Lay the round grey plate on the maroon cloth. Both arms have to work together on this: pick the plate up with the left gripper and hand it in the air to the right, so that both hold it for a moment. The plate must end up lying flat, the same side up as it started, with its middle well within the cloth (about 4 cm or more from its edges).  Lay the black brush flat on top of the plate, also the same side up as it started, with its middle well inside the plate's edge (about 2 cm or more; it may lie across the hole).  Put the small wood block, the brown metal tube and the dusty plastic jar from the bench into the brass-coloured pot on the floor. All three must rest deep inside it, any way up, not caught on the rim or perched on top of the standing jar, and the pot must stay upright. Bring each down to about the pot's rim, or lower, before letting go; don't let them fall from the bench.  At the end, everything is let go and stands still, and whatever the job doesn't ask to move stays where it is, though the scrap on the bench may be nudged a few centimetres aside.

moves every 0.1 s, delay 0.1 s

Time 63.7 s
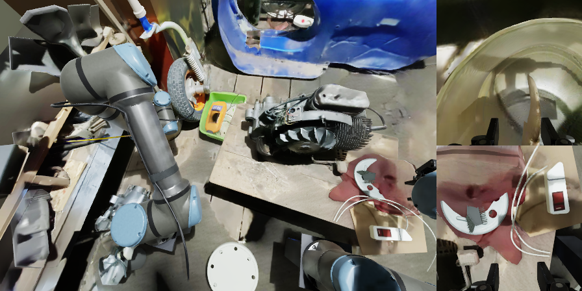C567 R624652270500600501481501402042 L384736393456588516535500594046

L516443500502502504500
L516441500502503504500
L516440497502503505500
L515440496502503505500
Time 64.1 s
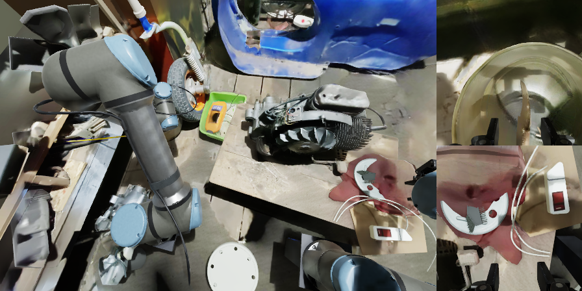C567 R624652270500600501481501402042 L389716392452586519538500593046

L514439493503503506500
L512439491503503506500
L511439489503503506529
L511440489503503507529
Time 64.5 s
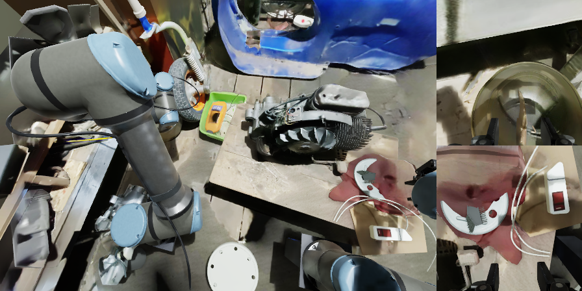C567 R624652270500600501481501402042 L394694390447581524541500591048

L510440488504503507527
L509440487504503508515
L505439487504504508500
L503439487504505509500
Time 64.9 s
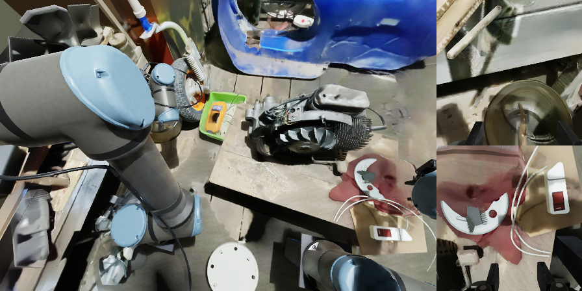C567 R624652270500600501481501402042 L397672385441575529544500590076

L501440486505506509500
L501440485506506509500
L500440486506507509500
L500441486506506510500
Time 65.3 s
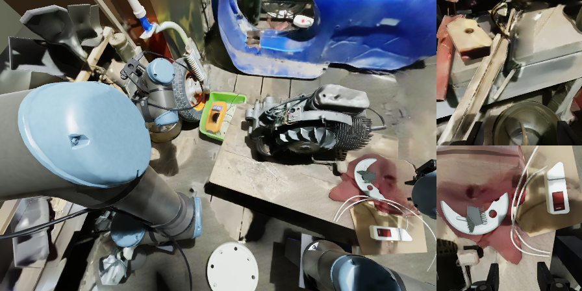C567 R624652270500600501481501402042 L397650380435566538550500586076

L500451488504505508500
L500460490504504507500
L500478495502503503500
L500491497
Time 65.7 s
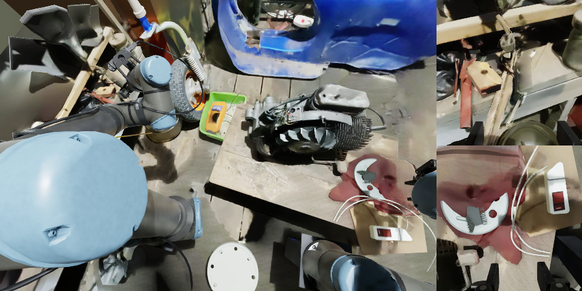C567 R624652270500600501481501402042 L397633376431557546555500583076

hold
hold
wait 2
L492500503501497502500
L471503508503491507500
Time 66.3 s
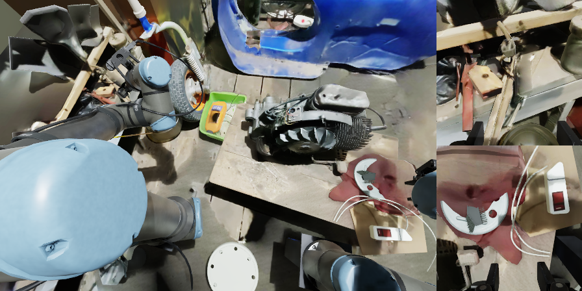C567 R624652270500600501481501402042 L396632376431556546556500583076

L447508510506483513500
L434514506507478516500
L439517498507478515500
L458514495505484510500
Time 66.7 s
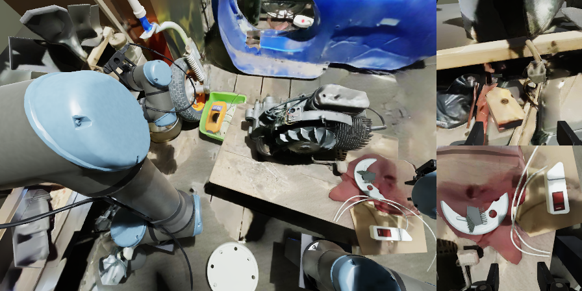C567 R624652270500600501481501402042 L378635378415541534537501593076

L481508496503493505500
L495502500
hold
hold
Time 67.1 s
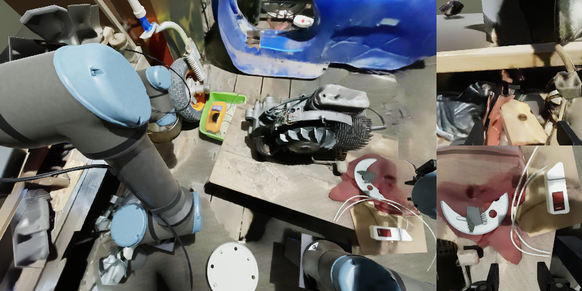C567 R624652270500600501481501402042 L371637377410534527528499596076

hold
L491505503499501498500
L469514510498503496500
L450520516498504494500
L453518514498504495500
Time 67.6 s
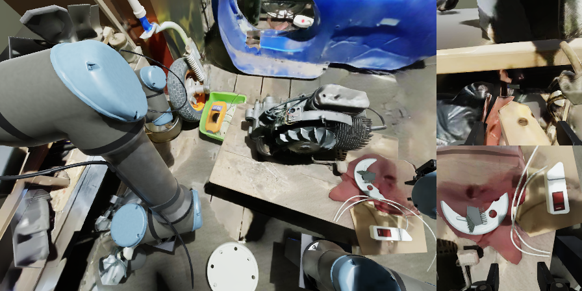C567 R624652270500600501481501402042 L364640379412537528530500595076

L475509507499502497500
L494502502
hold
hold
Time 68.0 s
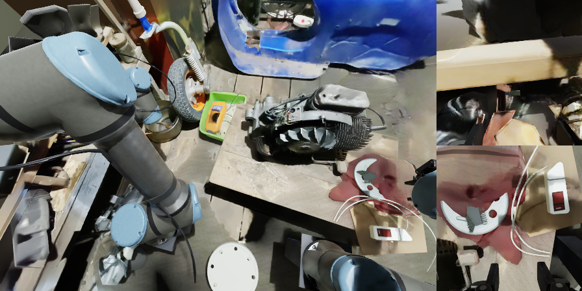C567 R624652270500600501481501402042 L355644382414541530533500595076

hold
hold
L500499500500500500460
L500500500500500500460
L500499500500500500460
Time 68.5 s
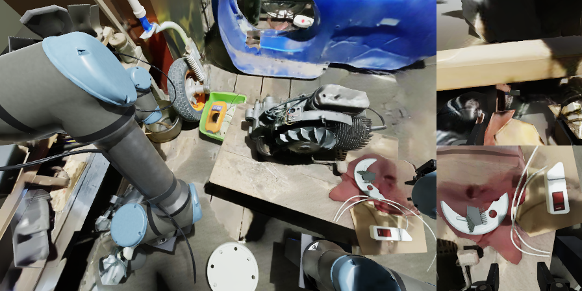C567 R624652270500600501481501402042 L355644382414541530533500595066

L500500500500500500460
L500500500500500500460
L500500500500500500468
L500500500500500500469
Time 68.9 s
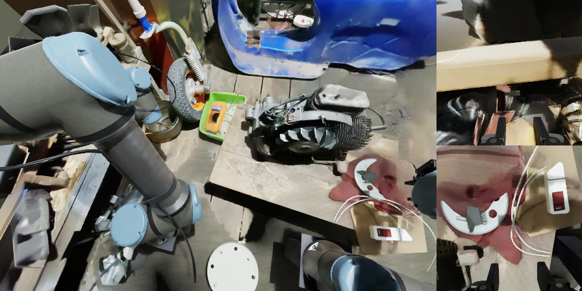C567 R624652270500600501481501402042 L355644382414541530533500595031

L500500500500500500469
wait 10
L503496499
L506493499
L513487497
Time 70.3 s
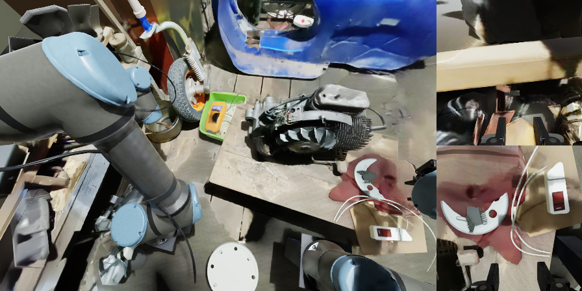C567 R624652270500600501481501402042 L356643382414541530533500595031

L518485496
L523483495
L524484495
L515491496
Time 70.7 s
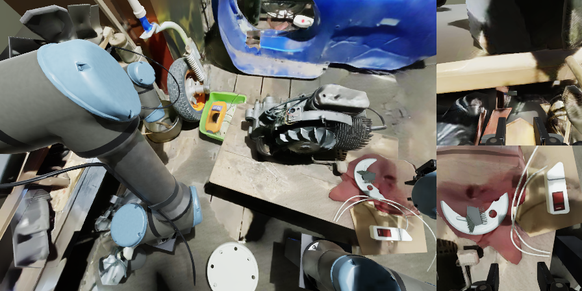C567 R624652270500600501481501402042 L362638381414541530533500595031

L506496498
hold
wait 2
L510499498499503498490
L537498493497510494490
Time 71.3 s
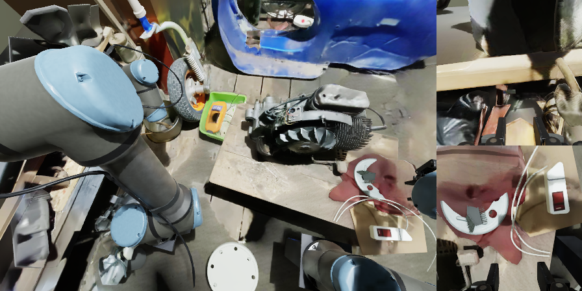C567 R624652270500600501481501402042 L365636380414541530533500594031

L573498482494519489490
L598503468492524485490
L603510454490525483490
L590515450491521484490
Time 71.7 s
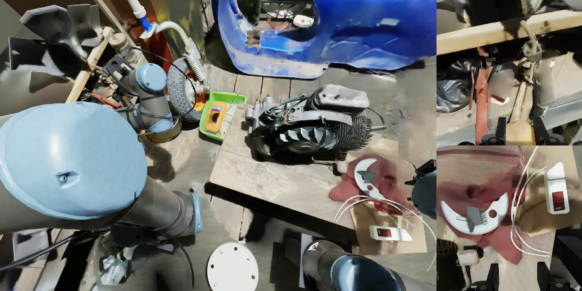C567 R624652270500600501481501402042 L391637372430556544554501584031

L561513461493514489490
L528508481497507495490
L507502495
hold
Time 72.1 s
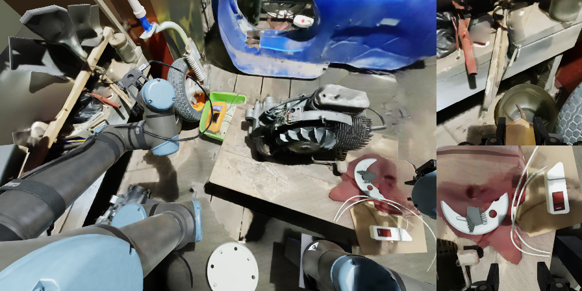C567 R624652270500600501481501402042 L411640360445567550567500574031

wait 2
L499502502
L497507509499498499490
L493516519498497498490
L489525529498495497490
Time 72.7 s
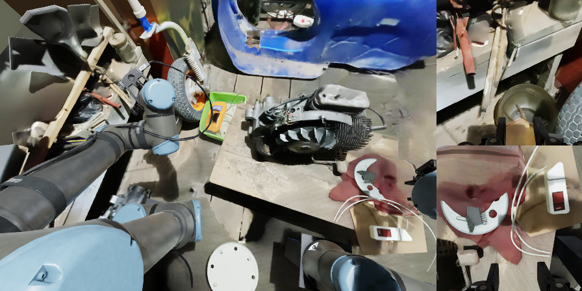C567 R624652270500600501481501402042 L411642362445568549567500575031

L485536537498494496490
L481547542497493495490
L477558545496492494490
L474569544496491494490
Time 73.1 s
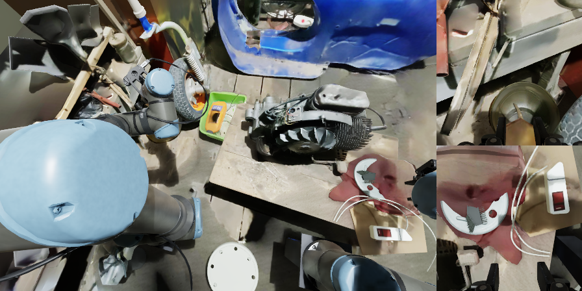C567 R624652270500600501481501402042 L405656375445572542561499580031

L472579542496490493490
L471587536496490493490
L471592530496490493490
L472596522496491494490
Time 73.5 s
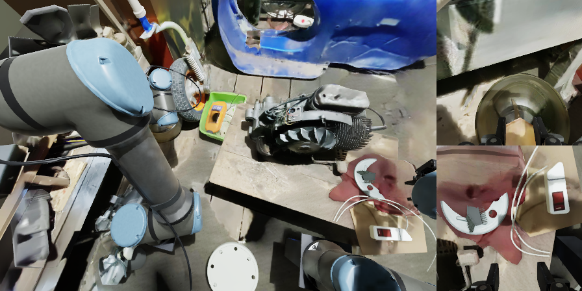C567 R624652270500600501481501402042 L395685390447579532550499586031

L473596514496491494490
L477591506497491494490
L480582501497492495490
L485569497498494496490
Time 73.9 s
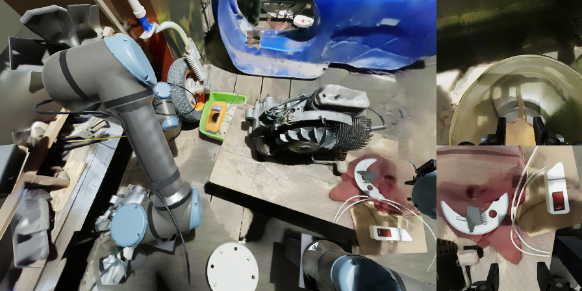C567 R624652270500600501481501402042 L386719395451584522540499592031

L489553496498495497490
L494532496499497498490
L497514499
L499504500
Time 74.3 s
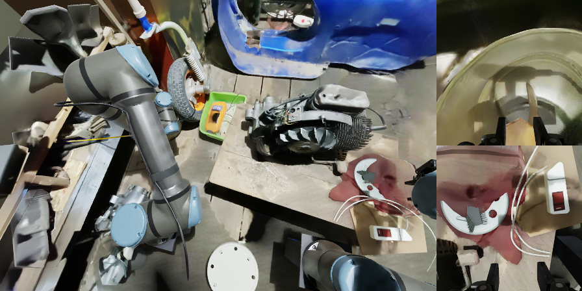C567 R624652270500600501481501402042 L382737394452586518535500594031

hold
hold
hold
L500500500500500500524
L500500500500500500524
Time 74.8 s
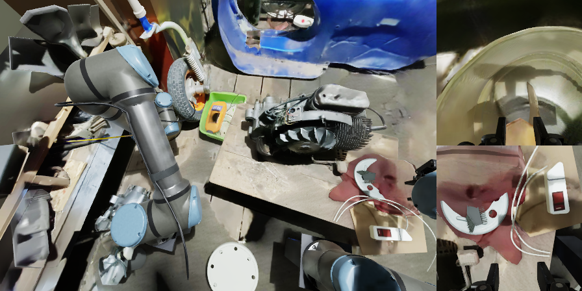C567 R624652270500600501481501402042 L382737394452586518535500594031

L500500500500500500524
L500500500500500500515
L503490499
L506480499501501501500
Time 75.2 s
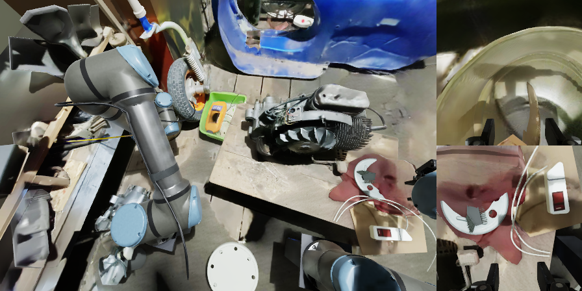C567 R624652270500600501481501402042 L382737394452586518535500594055

L512462498
L516453498501502502500
L518443497501502502500
L519441497501503503500
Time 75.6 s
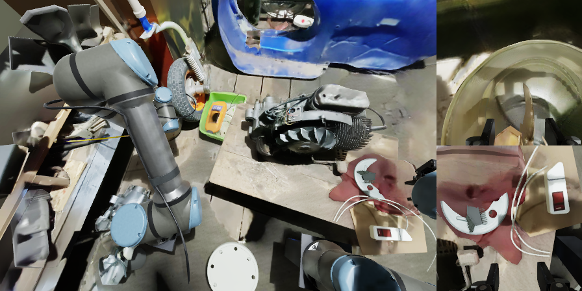C567 R624652270500600501481501402042 L386724393451585519536500593055

L518438495502503504500
L518439494502503505500
L516439492502503505500
L515439491502503505500
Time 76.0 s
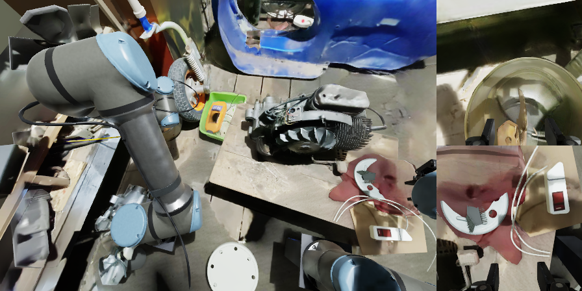C567 R624652270500600501481501402042 L392702391448582523540500592055

L514439490503503506533
L515439490503503507533
L514439493503503507530
L513438496503504506518
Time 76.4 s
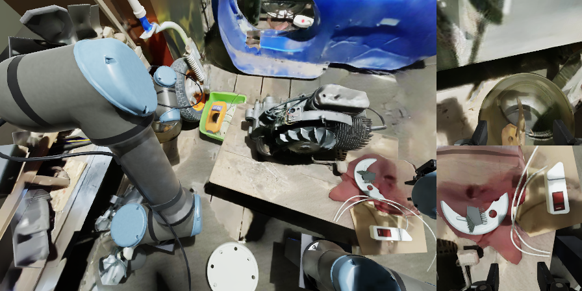C567 R624652270500600501481501402042 L397680388443577527543500590075

L511438501504505506506
L510437504504506507500
L509437506505507508500
L509437507505507507500
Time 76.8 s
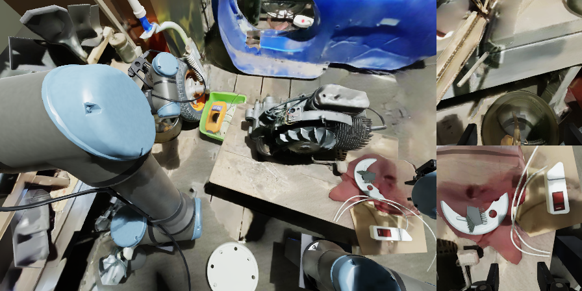C567 R624652270500600501481501402042 L401657388438571535549500587087

L509438507504507507500
L509438508504507507500
L508448506503506506500
L507457505503505505500
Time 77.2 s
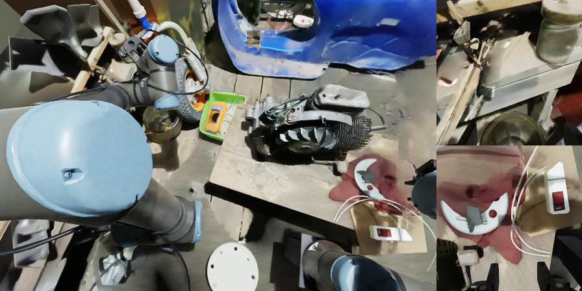C567 R624652270500600501481501402042 L404635391436563544556500583087

L504477502502502502500
L502490501
hold
hold
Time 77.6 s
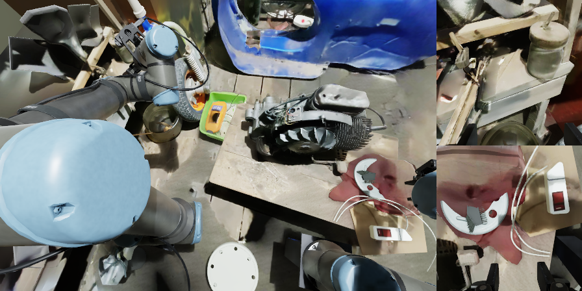C567 R624652270500600501481501402042 L405627392436560547559499581087

hold
L492497519500502501500
L470494562502507502500
L447492597504512505500
L446495588504511505500
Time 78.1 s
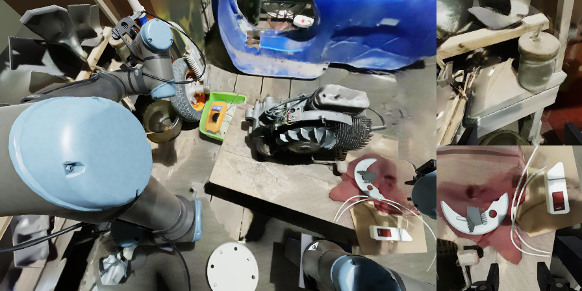C567 R624652270500600501481501402042 L399625405437558551563499578087

L470498545502506504500
L492500512
hold
hold
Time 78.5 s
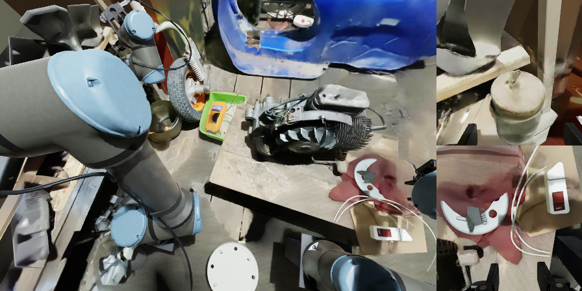C567 R624652270500600501481501402042 L389624422439554557568500573087

hold
L489510512501500501500
L467528532504500504500
L456536538505500505500
L471525523503500504500
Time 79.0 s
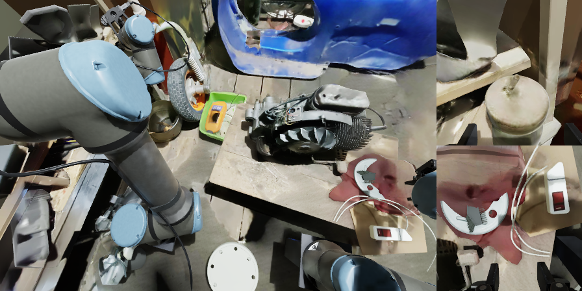C567 R624652270500600501481501402042 L382630429437551559568500573087

L491508506
hold
hold
hold
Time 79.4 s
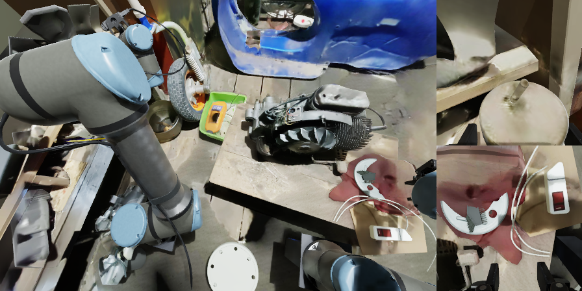C567 R624652270500600501481501402042 L377634432436549560568500573087

L500499500500500500460
L500499500500500500460
L500499500500500500460
L500499500500500500460
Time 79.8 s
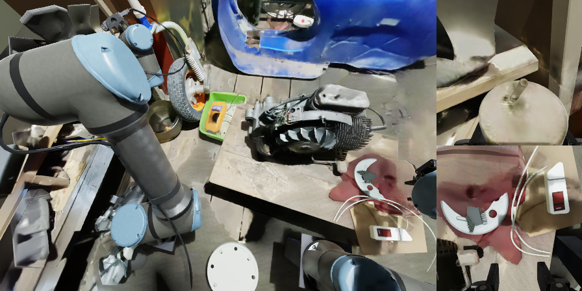C567 R624652270500600501481501402042 L377634432436549560568500573070

L502495498500500500460
L505491495500500500460
L512486489
L516485484
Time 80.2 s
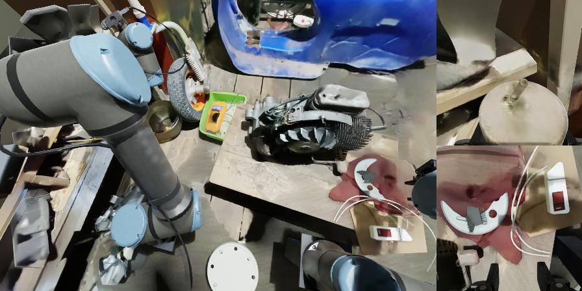C567 R624652270500600501481501402042 L378632431436549560569500573069

L514488487
L508493492
L504497496
L503497496
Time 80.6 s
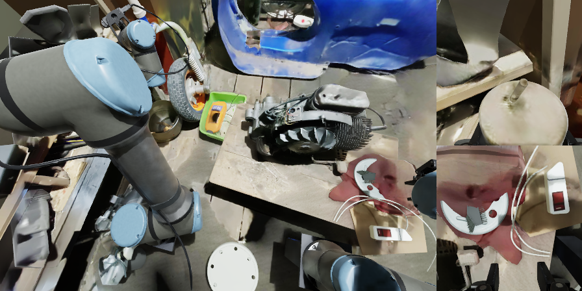C567 R624652270500600501481501402042 L383628427436549560569500573069

L503498496
L503498497
L503498497
L502498497
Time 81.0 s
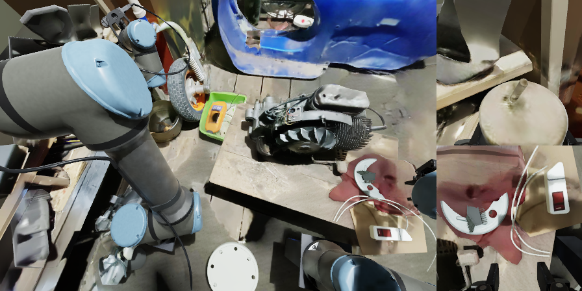C567 R624652270500600501481501402042 L384627426436549560569500573069

L502499497
L502499498
L502499498
L502499498
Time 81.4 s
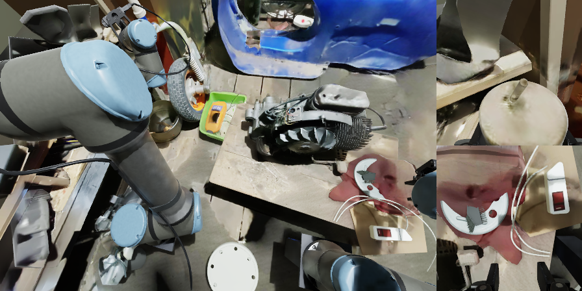C567 R624652270500600501481501402042 L385627426436549560569500573069

L502499497
L502499498
L501499497
L501499498
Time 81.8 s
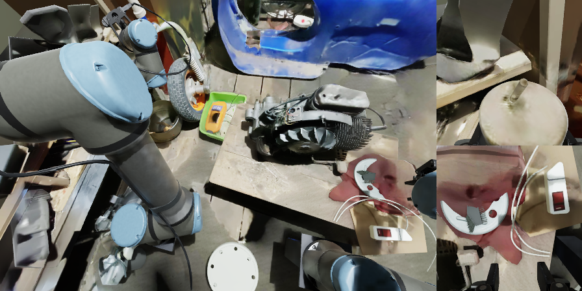C567 R624652270500600501481501402042 L385626425436549560569500573069

L502498497
L502498498
L502499498
hold
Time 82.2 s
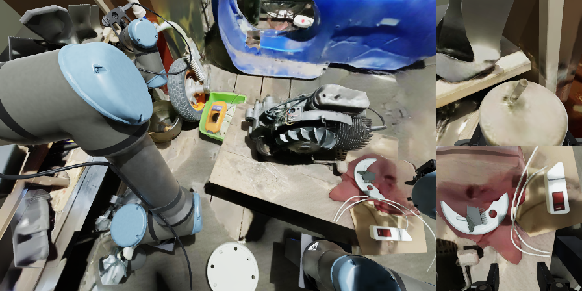C567 R624652270500600501481501402042 L386626424436549560569500573069

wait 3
L504502497500499499490
L515509490499496497490
L530518479498492495490
L543524467497489494490
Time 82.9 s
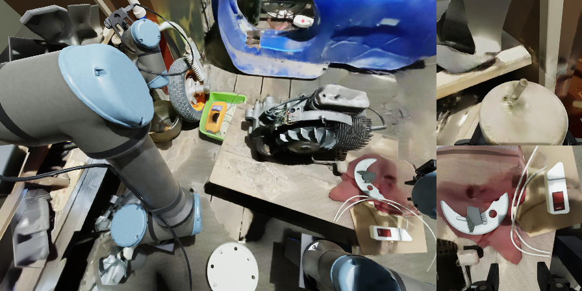C567 R624652270500600501481501402042 L389628422436551557566499575069

L550524458497487495490
L551521453498486497490
L547516452499487500490
L540511455500489503490
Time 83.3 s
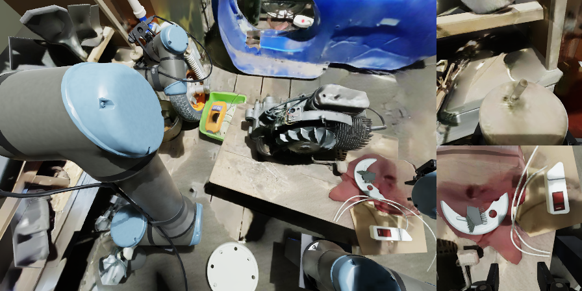C567 R624652270500600501481501402042 L407636407430556545553498585069

L530507463500492504490
L519503477501495503490
L508501490
L502500498
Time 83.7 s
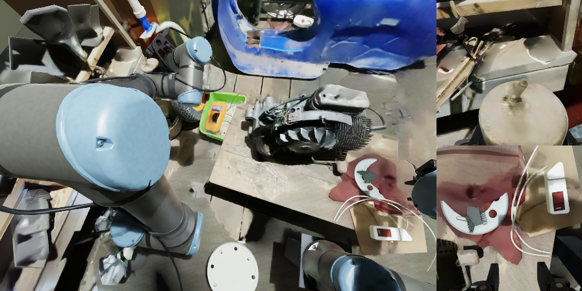C567 R624652270500600501481501402042 L417638395424553538545500590069

hold
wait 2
L495510501499499499490
L480534505499495498490
L460569508499491497490
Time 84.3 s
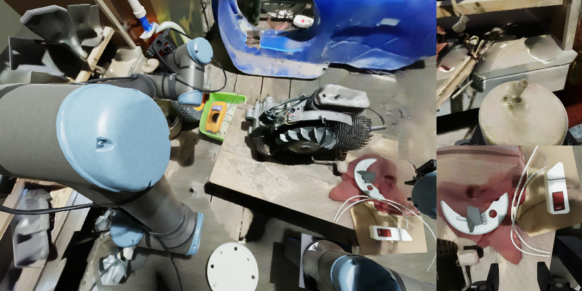C567 R624652270500600501481501402042 L416640395424553537544500590069

L443599505498487496490
L433616495498485495490
L431620482498484495490
L437611472499485496490
